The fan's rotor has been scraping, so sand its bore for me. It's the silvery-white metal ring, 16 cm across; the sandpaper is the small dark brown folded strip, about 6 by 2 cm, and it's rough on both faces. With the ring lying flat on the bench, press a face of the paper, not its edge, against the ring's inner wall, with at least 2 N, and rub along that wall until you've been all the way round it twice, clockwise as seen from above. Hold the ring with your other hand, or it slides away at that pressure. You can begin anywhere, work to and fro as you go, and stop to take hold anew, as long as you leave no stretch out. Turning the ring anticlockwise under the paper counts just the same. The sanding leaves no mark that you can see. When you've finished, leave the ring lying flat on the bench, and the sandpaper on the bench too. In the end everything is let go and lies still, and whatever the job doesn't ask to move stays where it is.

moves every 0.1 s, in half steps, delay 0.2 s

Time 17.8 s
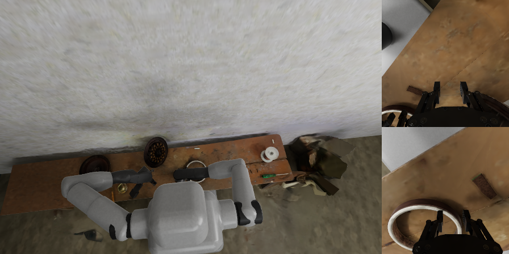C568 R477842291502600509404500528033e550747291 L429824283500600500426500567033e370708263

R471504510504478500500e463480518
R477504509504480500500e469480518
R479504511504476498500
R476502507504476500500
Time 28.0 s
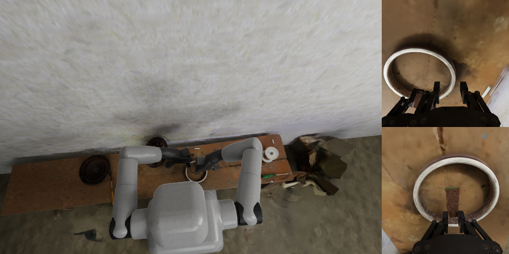C568 R502838306490599500503500400016e564715306 L490833316509600503473500596033e426716297

R530510500498478498490 L539518518500516498500e532526494
R522510501500478498490 L527518516502516498500e521530491
R520510505500476498490 L526518507498514496500
R520510503500478496490e504504498 L524516505498514496500
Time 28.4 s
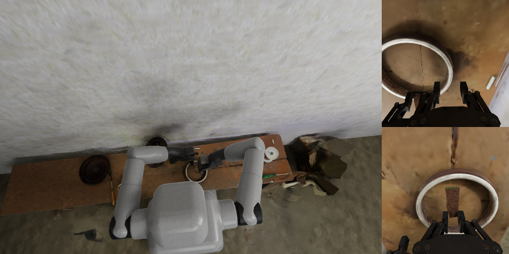C568 R506840307489599498520501402016e566714306 L496836320510599502485499599033e433718297

R516508503500482496490e508508494 L518514507500510498500
R508506496498494500490 L510508503e500522492
R504506496500492500490 L508508500500506498500e494524492
R506508496500488498490 L508510496498506496500
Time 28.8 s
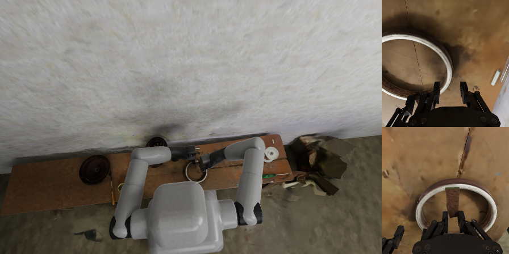C568 R509841308491600497532500405016e565713306 L499839322511599502493499600033e437721296

R506510496498486498490 L506510500500508498500
R506508500500488500490 L504510500500508500500
R508506502500488498490 L506510498500508500500e502518492
R508506498500488498490 L506510500500510498500e498520492
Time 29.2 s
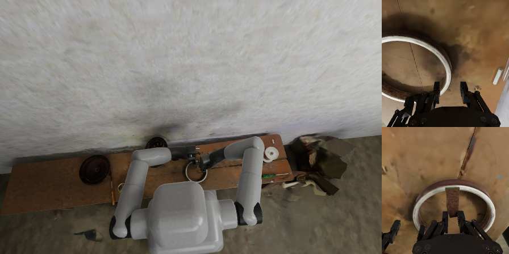C568 R509842307491600497539500408016e564713307 L500841322513599500497500600033e437724295

R506506500500490498490 L508508496498506498500
R506504498 L502504500
L504500498
L504500496
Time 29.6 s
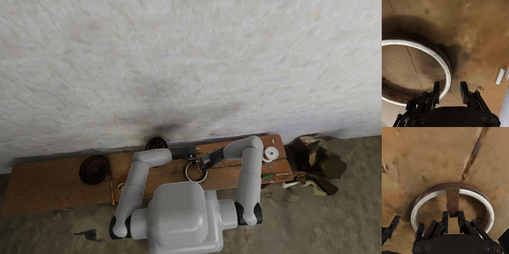C568 R510843307492600496545500410016e563713307 L501842322513599500502500600033e437726294

L504500496
L504500496
hold
hold
hold
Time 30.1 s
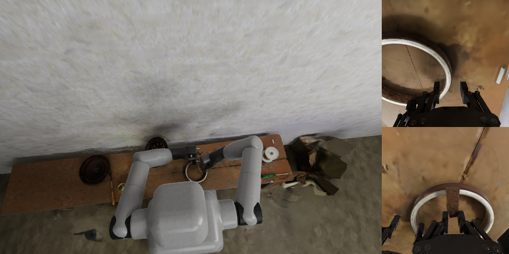C568 R510843307492600496545500411016e562713307 L501842322513599500502500600033e438726293

R502510502 L502510498500494498500
R504518502 L502522498500490498500
R506522498 L500526498498488500500
R504524496 L500526500500490500500
R502522498 L502524500500494500500
R502520498 L500522498500494500500
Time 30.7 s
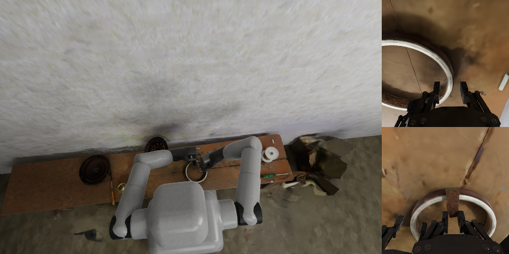C568 R511847308493600496545500411016e562715307 L501847322514599501496499600033e438730292

R502516498 L500516502e505522488
R502510498 L500508500500498500467
R500504498 L500502500498498500467
L496500502498498500479
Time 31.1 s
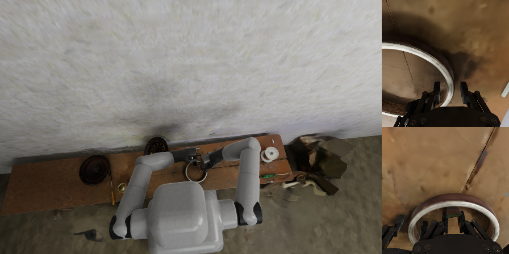C568 R511849308493600496545500411016e561717307 L502850321514599501494499600022e440733290

L498500504500498500490
L498500504500498500490
L498500502500498500490
R504500500
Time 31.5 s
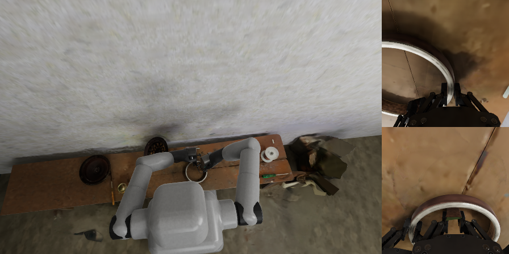C568 R511850308492600496545500411016e561717307 L502850321514599501493500600011e440733290

R508500504 L498500502500500502490
R512500505
R512500507
R512498507
R510498507
R510498507
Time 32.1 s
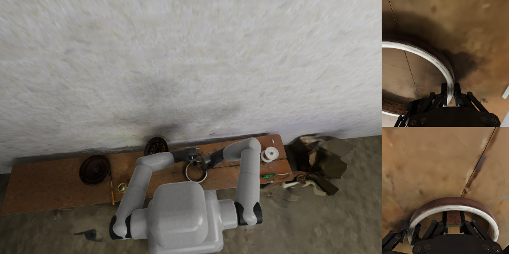C568 R512850308492600495545500411016e562717307 L502850321514599501493500600011e440733290

R508500504
R508500504
R508500504
R506500504
R504500504
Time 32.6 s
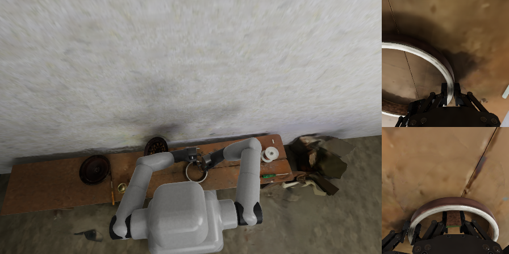C568 R513850309492600496545500411016e562717307 L502850321514599501494500600011e440733290

hold
hold
hold
hold
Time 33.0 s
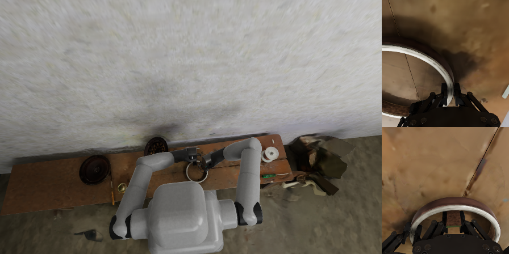C568 R513850310492600496545500411016e562716307 L502850321514599501494500600011e439734290

R504500500
R506500502 L500498500
R504500500 L486498499502484502490
R502500500 L474498499504466502490
R500500498 L468500492502460500490
R498500498 L471502488500460500490
R496502498 L471502486498460500491
R496502498 L469504486500460500490
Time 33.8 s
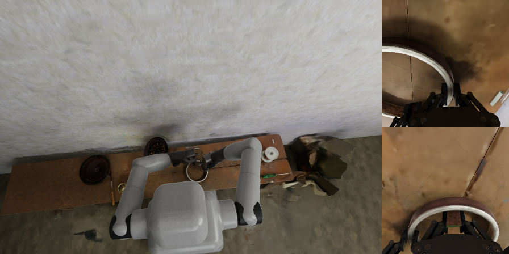C568 R513850310492600496545500411016e562716307 L497849321511599506469498595011e432737287

R496502498 L469502486500460500491
R496502496 L471502484500460500490
R498502496 L471504482500458500490
R498502496 L473504482500458498490
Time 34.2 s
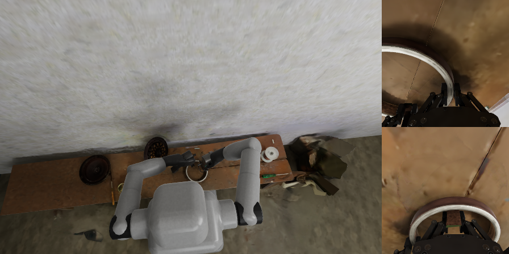C568 R512849310492600496545500411016e562716307 L492849319509599509444497583011e424745281

R496502496 L475504479500460498490e474528465
R496502496 L475502481500460500490e476520471
R496502494 L475502483500460502490
R498502494 L475502483502458502490
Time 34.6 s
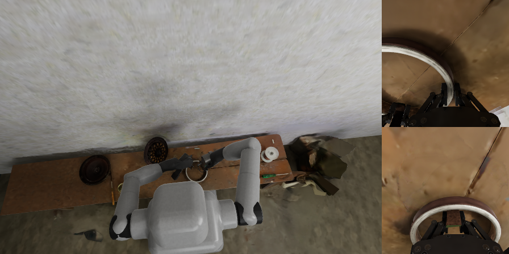C568 R512849310492600496545500411016e561716307 L488849314507599511423498563011e419752273

R498502496 L475502481502458500490
R496502496 L477502477500460500490
R496502496500502500490 L481502477500458500490
R496502496 L481502479500458500490
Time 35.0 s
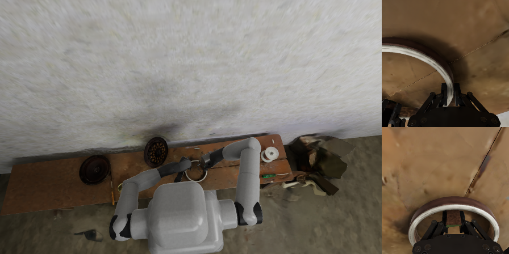C568 R511849310492600496545500411016e561717307 L484849310504599513408498540011e417756266

R496500496 L481502477500458500490
R496500496 L483502477502458502490
R496500496 L485502475500458502490e497510478
R496502496 L489502473500458502490e497508482
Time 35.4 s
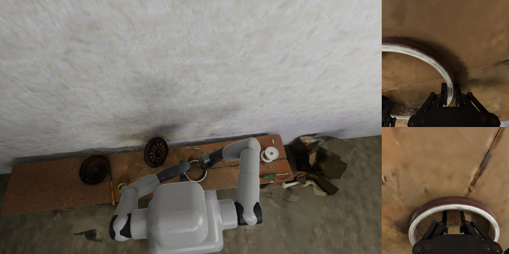C568 R511850310492600497545500411016e561717307 L482849306500599514401498512011e416760259

R496502496 L487500477502460502490
R496500498 L489500475500458502490
L493500476500458502490
R498500500 L495502478500458502490
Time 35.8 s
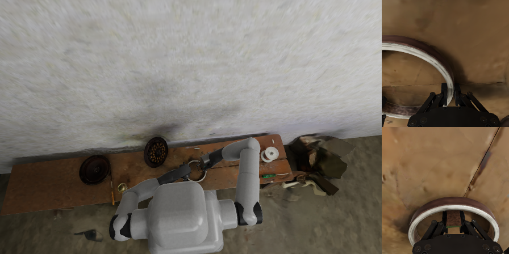C568 R510850309492600496545500411016e561717307 L482849300497599513401499484011e417762254

L497502476500458502490
R498500500 L497500476500456502490e495490526
L499500478500460502490
R496500500 L497500484502462504490
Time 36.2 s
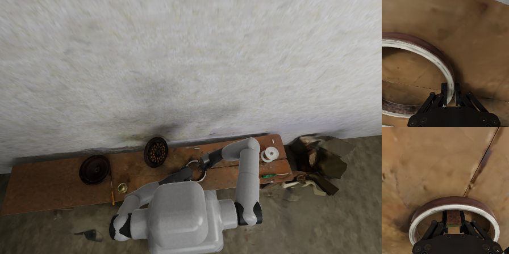C568 R510850309492600496545500410016e560717307 L484850295494599511411499455011e419764253

L494500492502476504490e498486530
R498500500500502500490 L496500496502480504490
L498500496500474502490
L501500490498472502490
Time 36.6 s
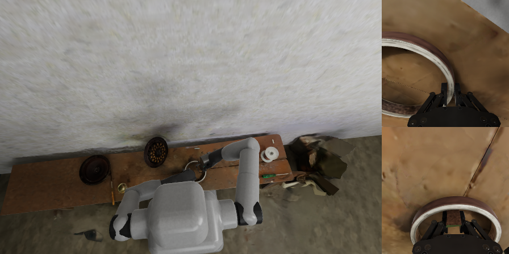C568 R510850309492600496544500410016e560717307 L485849292491599511420499439011e419761258

L498500494500484502490
L496502496500486502490
L498502494500482502490e505492516
R500500500 L500500494500480502490e507490522
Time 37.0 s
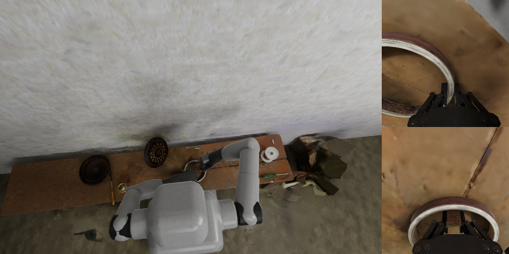C568 R510850309492600496544500410016e560717307 L486849291490599509429499430011e420761260

L498500498500482504490
L498502498500482502490
L496502500500488502490
L494502500e497492514
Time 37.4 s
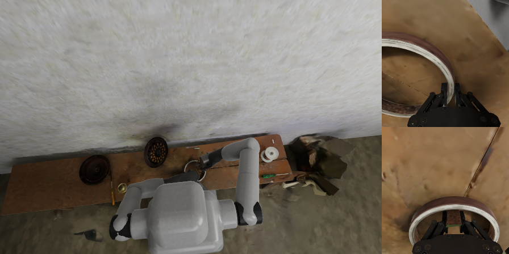C568 R510850309492600497544500410016e560717307 L487849289488599508437499422011e422760262

L492500500e495492514
L492500502
L492500500
L492500500
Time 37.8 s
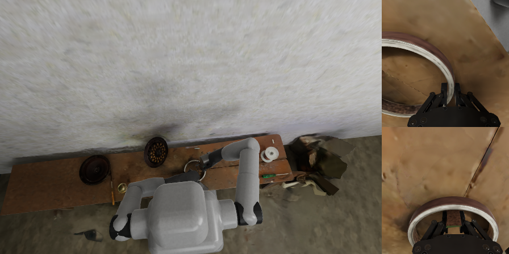C568 R510850309492600496544500410016e560717307 L487850289488599508439499421011e422759263

L494500500
L494500500
L494502498
L494502498
R496500498 L494502500500498500524
R494500496 L494502500500498498524
R494500498 L496502498498498498520
